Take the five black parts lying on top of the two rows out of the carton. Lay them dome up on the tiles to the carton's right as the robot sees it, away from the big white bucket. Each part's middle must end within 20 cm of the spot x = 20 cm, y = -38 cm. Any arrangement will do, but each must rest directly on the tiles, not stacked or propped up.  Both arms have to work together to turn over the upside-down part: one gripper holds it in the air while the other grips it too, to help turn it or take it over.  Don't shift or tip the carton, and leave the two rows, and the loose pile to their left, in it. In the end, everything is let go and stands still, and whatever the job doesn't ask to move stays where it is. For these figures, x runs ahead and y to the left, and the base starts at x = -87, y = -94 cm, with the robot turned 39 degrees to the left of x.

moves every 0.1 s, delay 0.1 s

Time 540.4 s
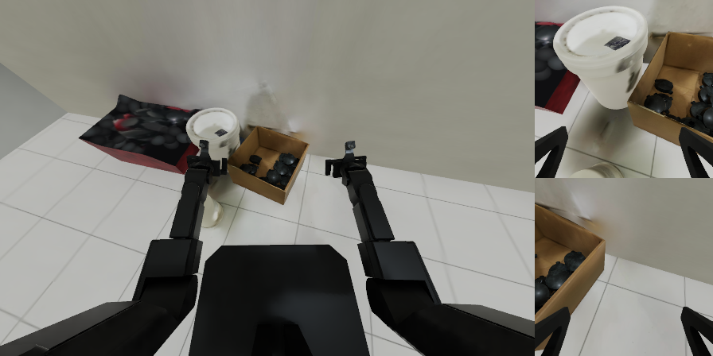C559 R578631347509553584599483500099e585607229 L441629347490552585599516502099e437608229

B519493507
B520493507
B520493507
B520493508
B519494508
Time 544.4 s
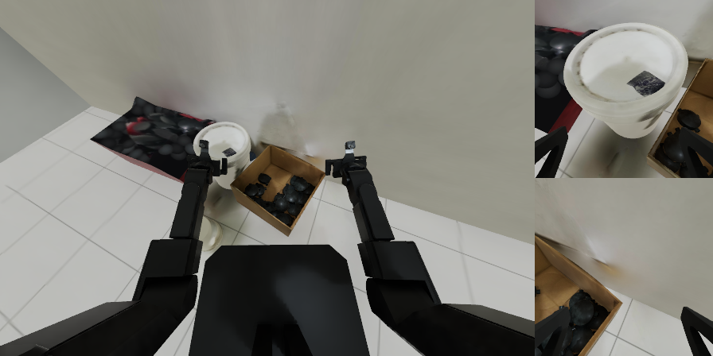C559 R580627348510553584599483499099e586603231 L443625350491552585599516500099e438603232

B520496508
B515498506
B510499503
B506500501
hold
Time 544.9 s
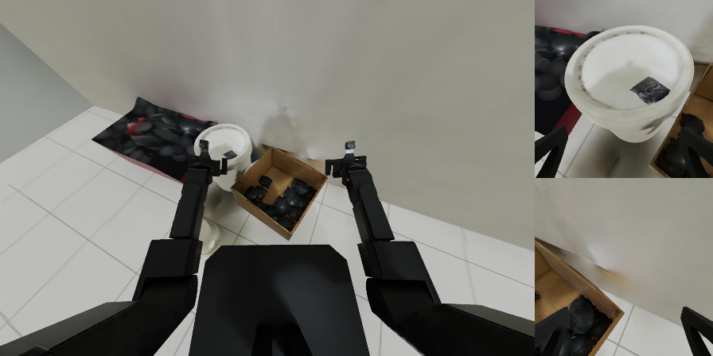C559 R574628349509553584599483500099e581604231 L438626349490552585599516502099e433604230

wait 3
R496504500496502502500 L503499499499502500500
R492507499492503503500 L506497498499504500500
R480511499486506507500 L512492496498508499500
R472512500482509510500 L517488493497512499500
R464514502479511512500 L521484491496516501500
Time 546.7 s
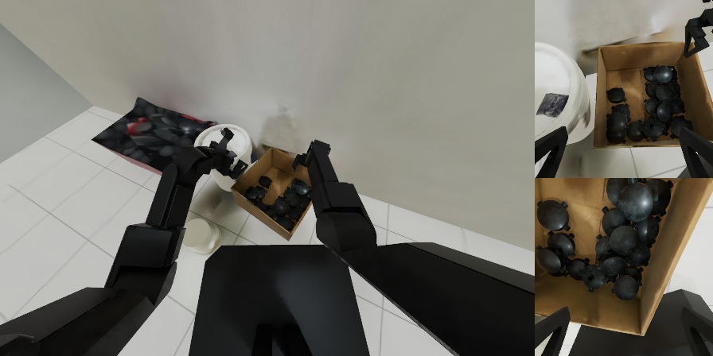C559 R542655347491600497590506458099e555599272 L471614341547569554575500434099e420601244

R495525493496501502500e506497507 L505494500499505501500
R496514496e506498505 L503496501500503501500
R503504500499498497500 L499497503
R506499503 L498498502
R504499503 L498499501
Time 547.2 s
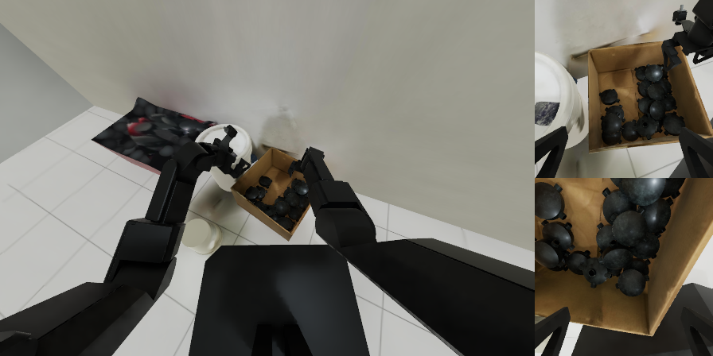C559 R538663344487599491589508456099e554598274 L474612340551570550571499430099e420600247

R504499503 L498499501
R504499503 L498499501
R504499502 L499499502
R504499502 L499499502
R504499502 L499499502
R504499502 L499498502
R504500502 L499498502
R503500502
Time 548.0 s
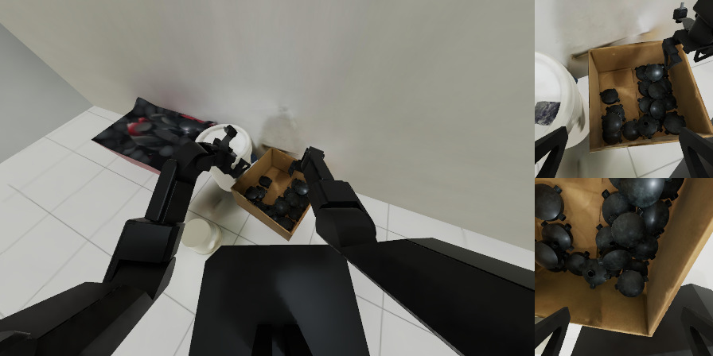C559 R538663344488599491590507456099e555598274 L473612340550570550571500430099e419600247

R502499502
R501499502
hold
hold
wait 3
R501502499
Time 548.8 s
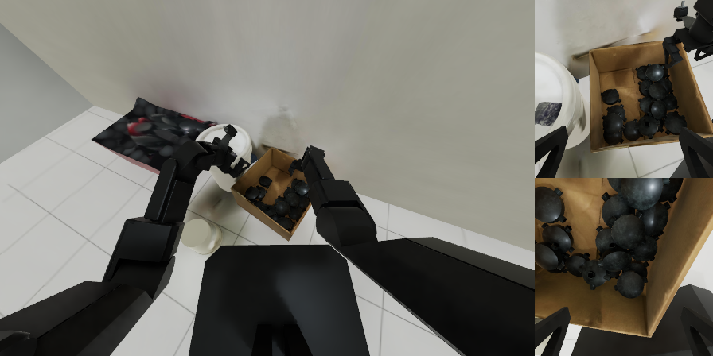C559 R539662345488599492590507456099e555598275 L473611340550570551571500430099e419600248

hold
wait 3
R499508500e500507500 L500508500e500507500
R499515500e500514500 L500515500e500514500
R499521500e500521500 L500521500e500521500
R500526500e500527500 L500526500e500527500
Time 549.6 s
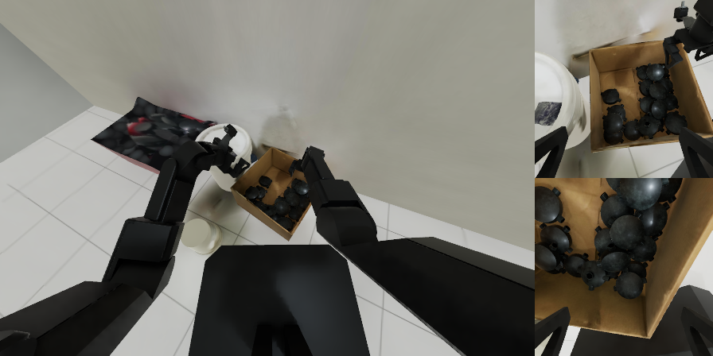C559 R539662345489599492590506456099e555598275 L473611340550570551571500430099e419600248

R500530500e500531500 L500531500e500531500
R500535500e500535500 L500535500e500535500
R499538499e500539499 L500538499e500539500
R498538498e500544499 L500541498e500543500
R497538498e500548497 L502542498e500546500
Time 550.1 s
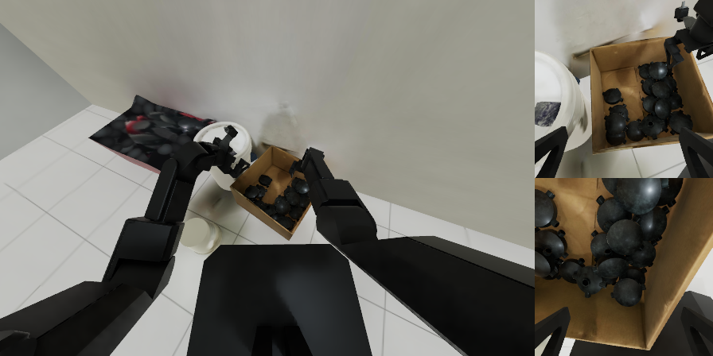C560 R541665341490599493590505456099e555597271 L474612337550570551570503429099e419599244

R497538498e501553496 L502543498e499550501
R494538498e501558495 L503544496498499498500e499554502
R493538498e502562494 L504544495497499497500e499558502
R491538498499501503500e502567493 L504545495497499497500e498561502
R491538498499501503500e503572491 L503544496498499497500e497564504
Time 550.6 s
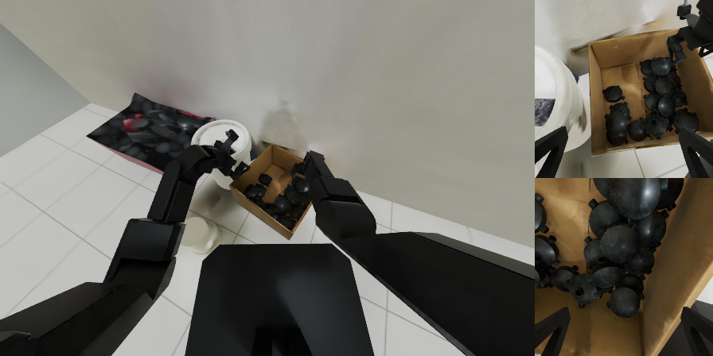C561 R544671337491599493589505455099e556597268 L474617334549570551569504428099e421601240

R491532497498501503500e504571489 L503537495498499498500e495560504
R491525497e505569488 L503531495498499498500e494557505
R491527499e505574486 L505532496499499497500e494560506
R493526500e505571486 L504530496e494557506
R492529500e505575486 L505534495498499498500e494561506
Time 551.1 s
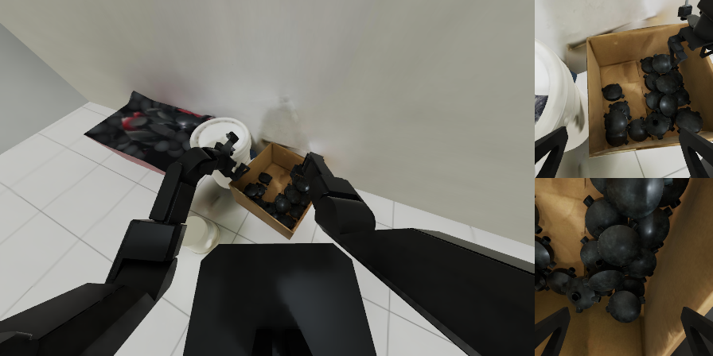C559 R541670342490599491589505455099e553594275 L472617339549570551570503429099e419599244

R493527500e505572486 L504532496e494558506
R492529499e505576486 L505536495498500498500e494562506
R492526500e505573486 L506531495e494559506
R491523499e505570486 L505528496498499497500e494556506
R492527500e505574486 L505531496499499497500e494560506
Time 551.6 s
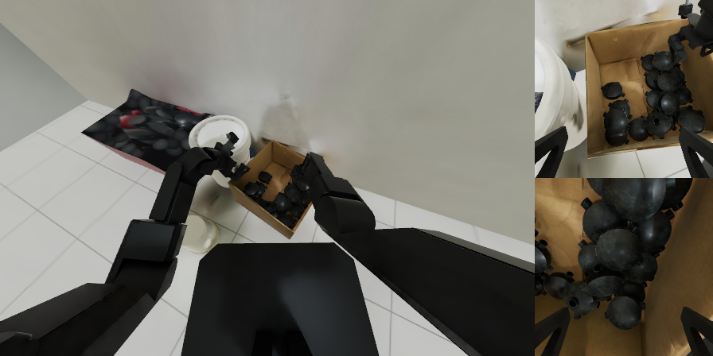C559 R542670342490599491589505454099e553594275 L472617339549571551569503428099e419599245

R493525501e505571486 L505530496e494557506
R492530499e505575486 L504535496e494561506
R493527499e505572486 L505532496e494558506
R492530498e505576486 L504535495e494562506
R492527499e506573485 L505531495e494559506
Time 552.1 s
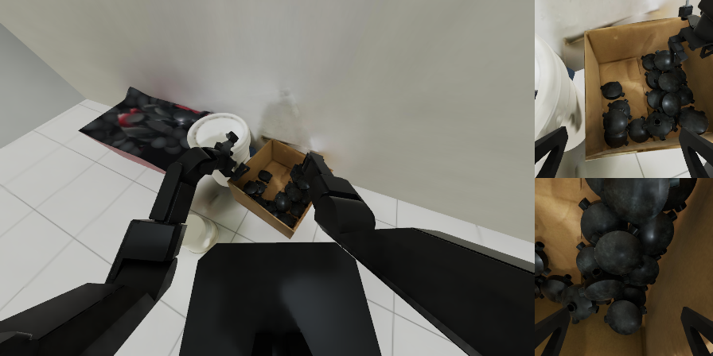C560 R544672341490599492589505455099e555596274 L474619338549570552570503429099e422601243

R492524498e506570485 L505528495e494556506
R492528499e506574485 L505532496e494560506
R495525502e506571486 L505530496e494557506
R493530498e506575486 L505534496e494561506
R494528498e506572485 L505531496e494558506
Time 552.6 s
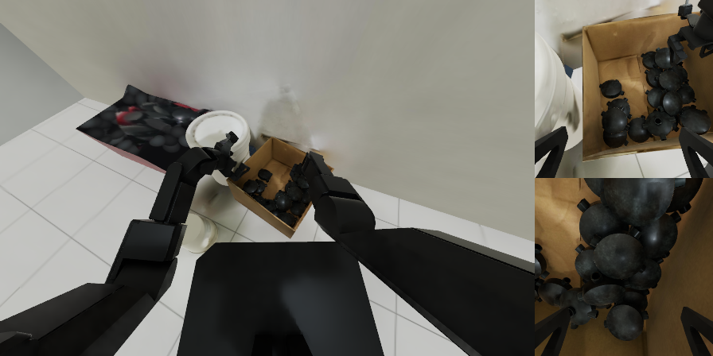C559 R543669345490599492589505454099e554593277 L474617342550570551569503428099e420598248

R493531498e506576485 L505535496e494562506
R494528498e506573485 L505531495e494559506
R493524497e506570485 L505528495e494556506
R493528499e506575485 L505532495e494560506
R495525502e506571486 L505531496e494557506
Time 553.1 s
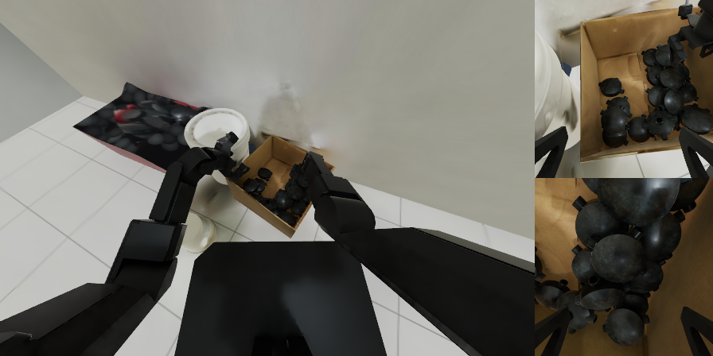C560 R542670340490599491589505456099e555594273 L472618336549571551571503429099e421600241

R494530498e506575485 L504535496e494561506
R494528498e506572485 L505531496e494558506
R493531497e506576485 L504535495e493562506
R494529498e506573485 L505531496e494559506
R493525496e506571485 L505528495e494556506
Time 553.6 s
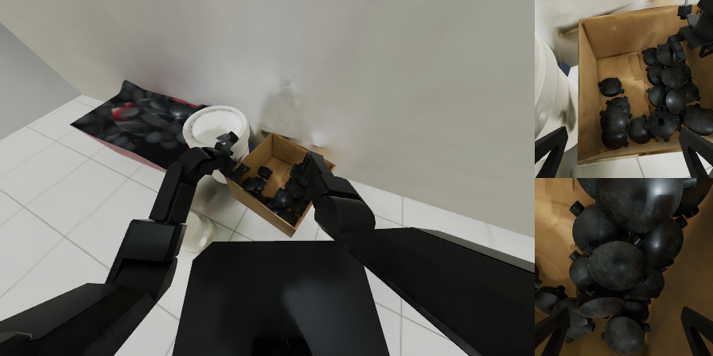C559 R540667345490599492589505455099e552591277 L471614341550570551570503428099e418596246

R493529498e506575485 L505532495e494560506
R495525502e506571486 L505530496e494557506
R494530498e506575485 L505534496e494561506
R494528498e506572485 L505531496e494558506
R493532497e506577485 L505535496e494562506
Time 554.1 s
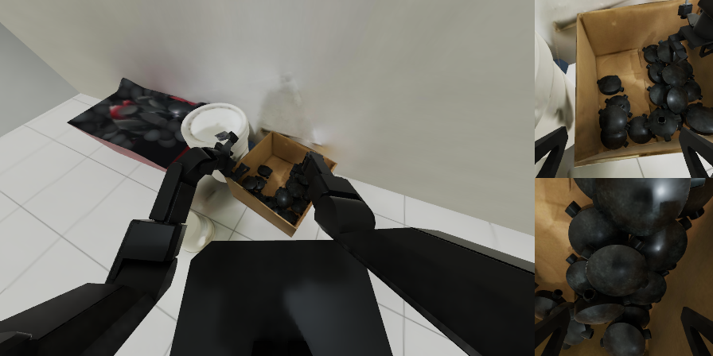C560 R543671342490599492589505455099e554595274 L473618338549570551570503429099e421600243

R494529498e506574485 L505531496e494559506
R493525496e506571485 L505528495e494556506
R493521498e506569485 L505526495e494554506
R495520502e506566486 L505525496e494552506
R496523499e506564486 L505524496e494550506
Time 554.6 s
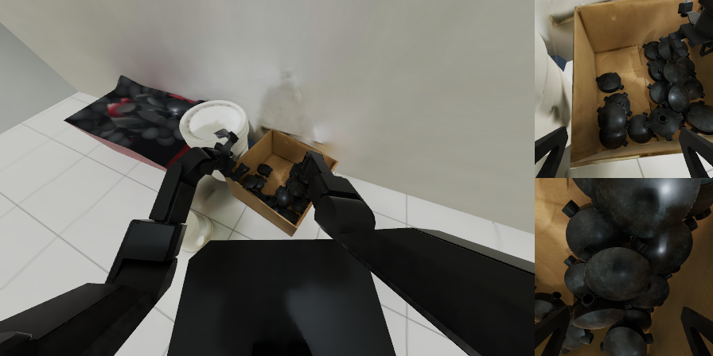C560 R542669343489599492589506455099e554594275 L473618339549571551570502429099e420600244

R495525496e505562486 L504523497e494548506
R496524496e505559486 L504522497e494546506
R496523498e505556488 L503522498e494545506
R496523499e504553489 L503522497e495543505
R497523499e504551490 L502523497e495541505
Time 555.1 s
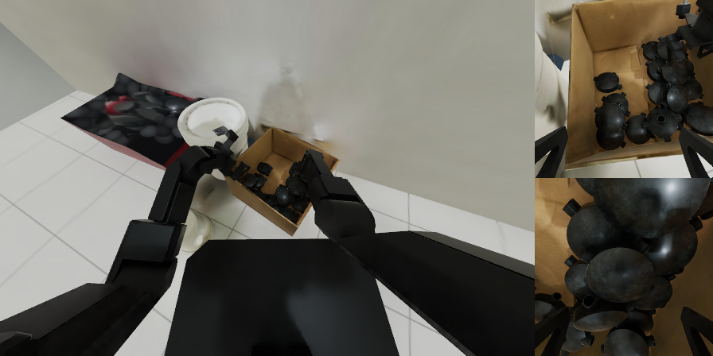C560 R538664344489599491590506457099e552593275 L470614338549571551572501430099e419598243

R497523497e504549490 L502522498e495539504
R498524497e504547490 L502522498e495537504
R499524498e504544491 L502522498e495535504
R500523498e504541492 L501521499e495533504
R500523498e503539493 L501520499e496532504
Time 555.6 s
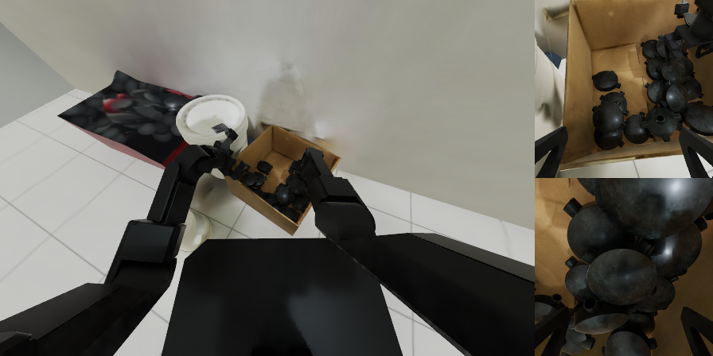C559 R540665344489599491589506455099e555596274 L473615338550571550571500430099e420601245

R500524498e503537493 L501519500e497530504
R499524497e502535494 L502519500e498529503
R499523497e502532494 L502520500e498527503
R499523497e501530495 L502520500e499525502
R500522498e501526496 L501519500e499523501
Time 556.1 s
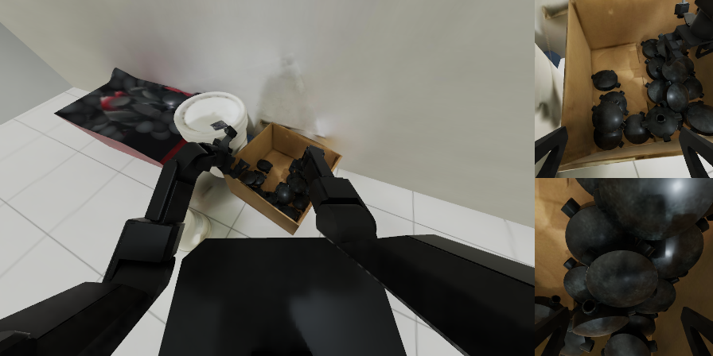C560 R541664341489599492589506455099e556598271 L474614336550571550571500430099e420601243

R500521498e500523496 L502517500e500521501
R499519497e500520496 L501515499e500518500
R499516497e500517496 L502512499e500515500
R499513497e500514496 L501509499e500512500
R499510497 L501507499
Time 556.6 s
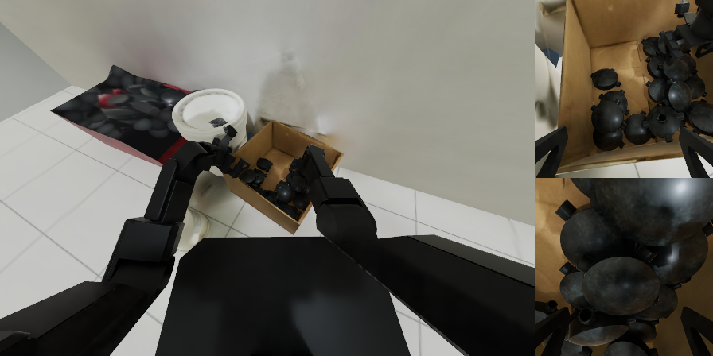C559 R541659341489599492590506456099e556594270 L474609335549571551571500430099e420597242

R499507497 L501504499
R499504498
R499502499
R499502498
R499502498
R499502498
R499502498
R499502498
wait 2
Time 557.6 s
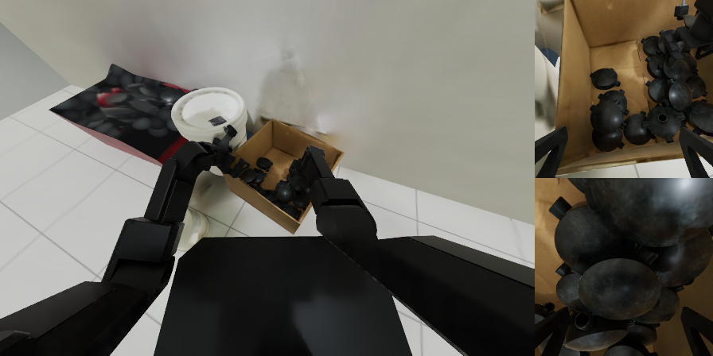C559 R542660342488599492588506453099e555595271 L475609339551570549569500427099e418597248

hold
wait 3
R497504501502497499500
R494507501503495498500
R493512499502496498500
R494515497
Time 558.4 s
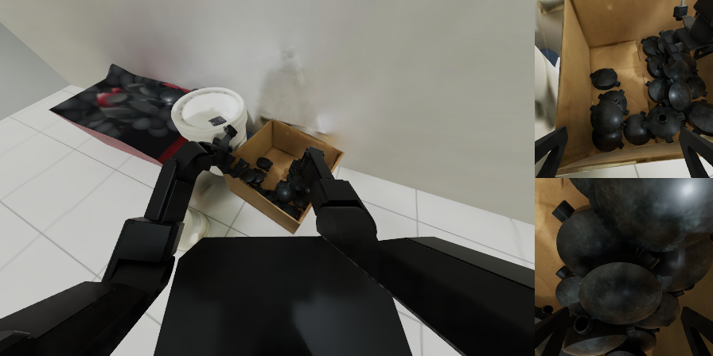C559 R542661342490599494589507455099e555595270 L476609339551570549569500427099e418597248

R493518495
R492518496e503495510
R492517496e504494511
R500513501499497497500
R504509502
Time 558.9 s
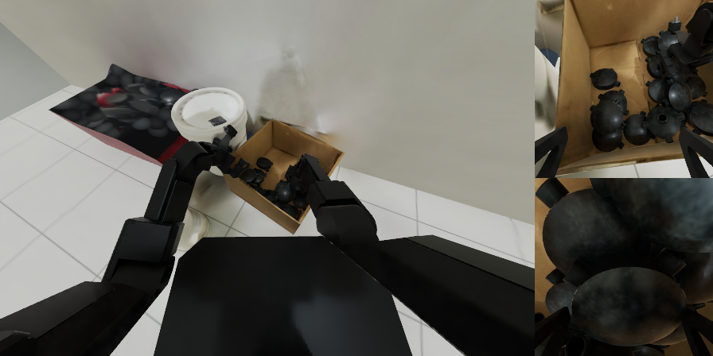C559 R539669341489599495590507456099e555594272 L476609339551570549569500427099e418597248

R503508500
R502506500
R502502501
R501500503
R502499504
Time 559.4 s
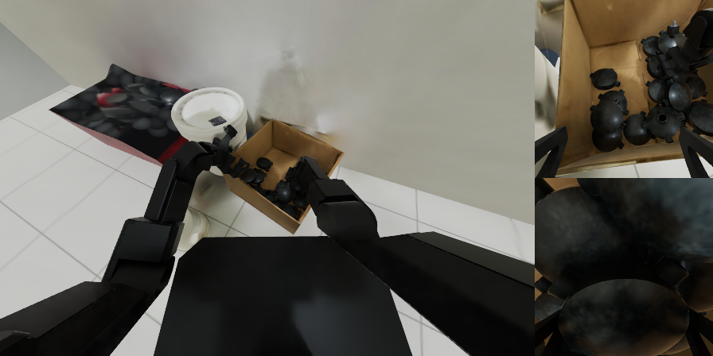C559 R539672340491599494590506457099e556593273 L476609339551570549569500427099e418597248

R502499503
R501499503
R502500503
R502500503
R501499503
R502499503
R502499503
R502499503
R502499503
R502500503
R502500502
R501500502500500500460
R502500502500500500460
R502500502500500500460
R502500502500500500460
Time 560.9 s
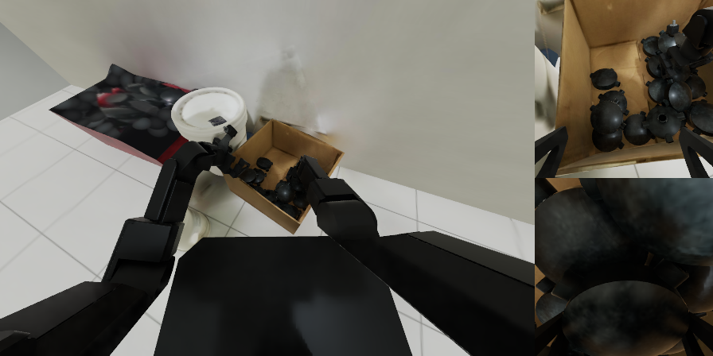C559 R539672340491599495590506457090e556593274 L476609339551570549569500427099e418597248

R502500502500500500460
R503493503
R505485504
R505476509502498499490
R504471513504496498490
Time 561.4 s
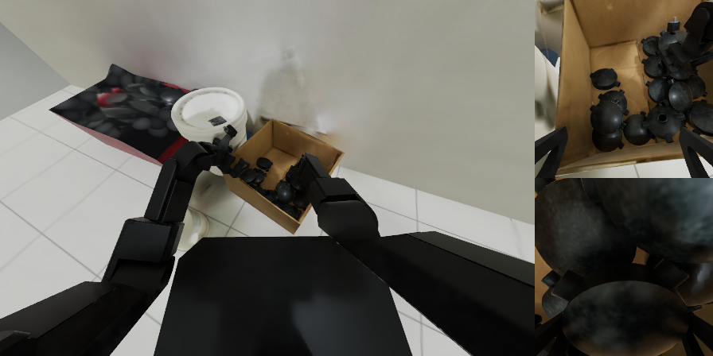C559 R540668341489599493590507457090e557593274 L476609339551570549569500427099e418597248

R500462518505493499490
R497452525506491499490
R502439531508489498490e518492512
R507432531509487498490e525489515
R522426531511486497490
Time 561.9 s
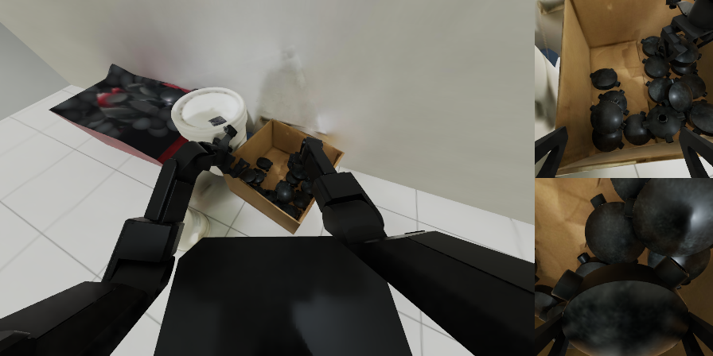C559 R539648347490599494595508470090e563591275 L476609339551570549569500427099e418597248

R527427525511487498490
R552437511512486489490
R555443500512487491490
R547465481511493496490
R548484467511498495490
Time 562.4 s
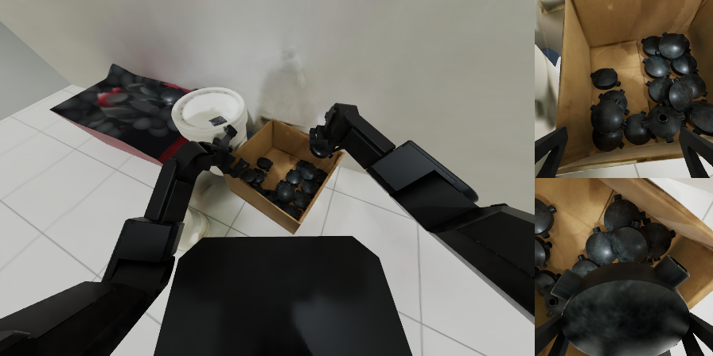C559 R557619354493600506599508487090e596573283 L476609339551570549569500427099e418597248

R548498456509500497490e556494452 L505507502496501502500
R552500455509501497490e556486450 L511513504493501504500
R559500459510501494490 L524522510487501506500
R550504460510501496490 L534531513482502508500
R547517455505502498490 L543536514480503509500
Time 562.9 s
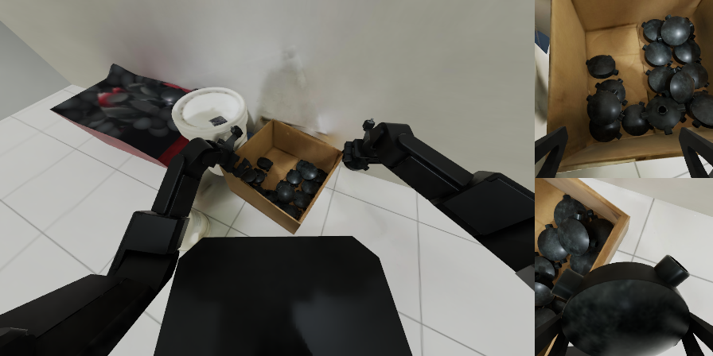C559 R587617334503597525599501486090e624566258 L479615340545580539569497427099e422596254

R547521457503502499490 L540539514479502510500
R552526463498503499490 L535540508478502510500e528486545
R550532464492503500490 L531539502478502510500e525483543
R548542468491504500490 L520535494478503512500
R552549467490505499490 L517530489477502511500
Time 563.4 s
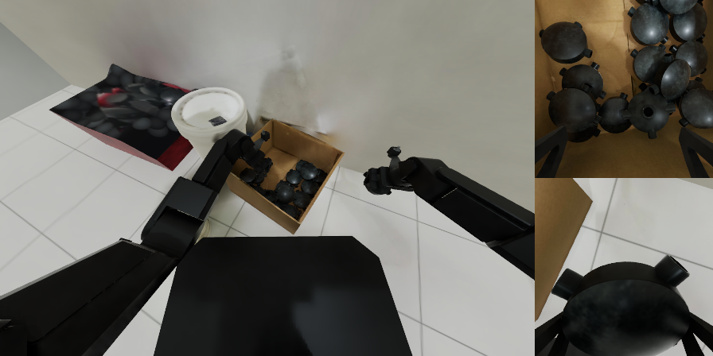C559 R607630314501597523599502485090e635561236 L493632343529595507569484429099e435591274

R550553466489506499490 L515527485478502510500
R551552466489506498490 L512526483479502511500e507467542
R550552466490506499490 L504526483480504514500e507461545
R548554464489506499490 L490527487483505517500
R539557468488506499490 L489528489488500511500
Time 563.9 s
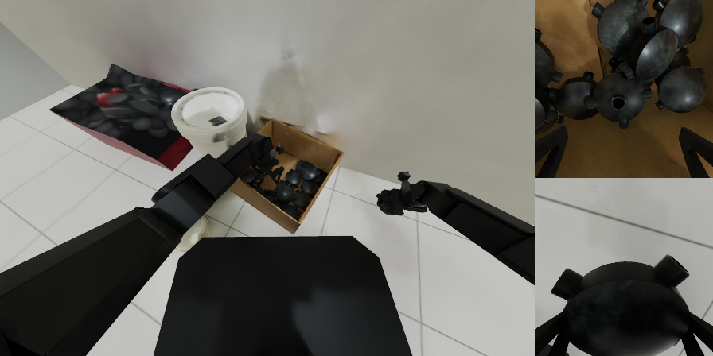C559 R628652300501600509598500481090e635562232 L501643334514594470569469435099e443580290

R525560474487505500490 L497528488494500508500
R510553489490504501490 L508522488497501502500e514496506
R506544498493504500490 L508519490e511495506
R506533498496503499490 L497513495500502504500
R505527495498502498490 L500502502
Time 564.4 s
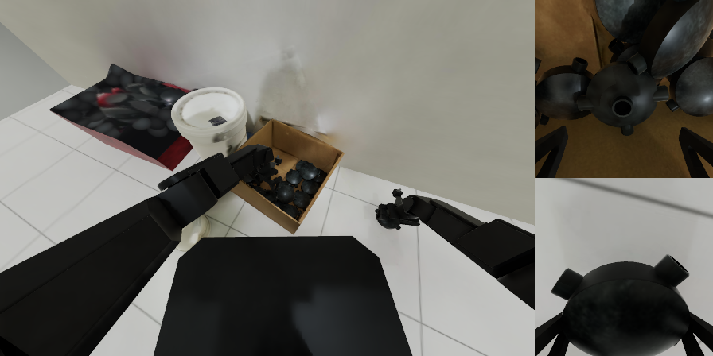C559 R636674293499600494597500476090e628571240 L499654329506592461571469437099e448576294

R504520494 L504498503
R501516496 L504498503e503492508
R499509500 L504498503e503492508
R498505501 L496499505502503503500
R499503500 L498499504
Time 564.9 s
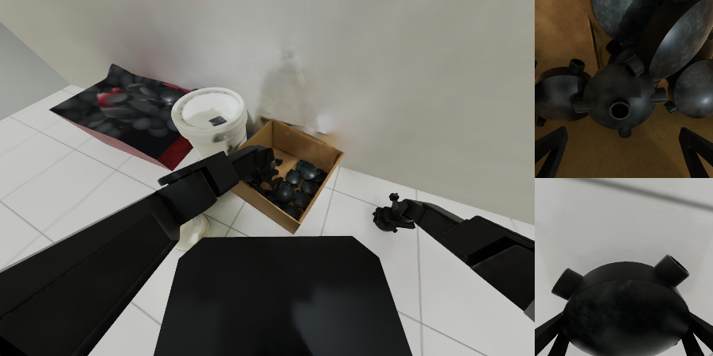C559 R638682291500600493597498474090e623575245 L500654329507592461572468438099e449574296

R498503500 L498500503
R498503501 L498500503
R498503501 L499499504
R498503501 L498500503
R498503500 L499499503
R498503501 L499499504
R497503501 L498500503
R497503501 L498500504
R497503500 L499499503
R498503500 L499499503
R497503500499500500514 L499503503501501502489
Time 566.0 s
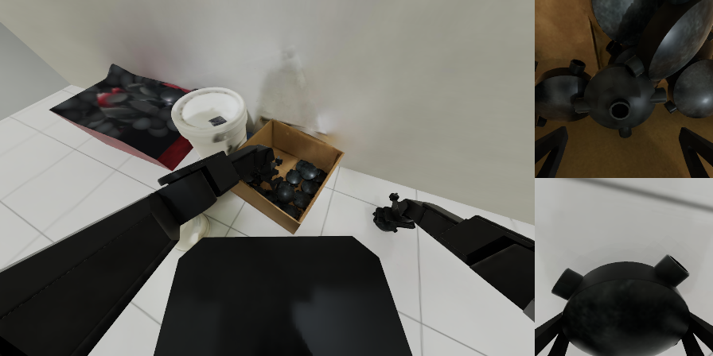C559 R638682291500600492597498474090e623575246 L500654329507592461572468438099e449574296

R498502500499500500512 L497508502502501503489
R497502501500499500511 L498512499501501503473
R498503501 L502515495500501501479
R497503500 L504517493500501501470
R498503499 L505516492500501501482e514499503
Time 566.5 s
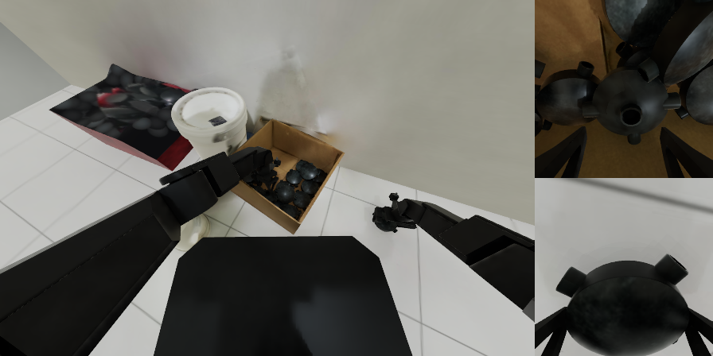C559 R638682292500600493597498474099e623575246 L498658330505593464572471437061e450574296

R497503500 L504515491499501501491e513498503
R497503499 L499512494500503504500
R497503499 L503506498
R497503500 L505503498
R497503500 L505502498
